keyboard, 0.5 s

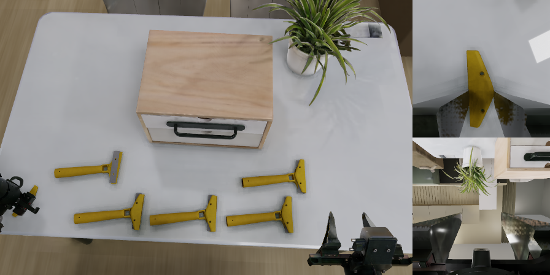R 263 644 108, 1 25 97, -100 -1 1, 59. L -519 956 210, -1 100 0, 87 1 -50, 29. Camera 969, 0 92 39, 100 1 0

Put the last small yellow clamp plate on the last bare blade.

L> d1 r16 x9
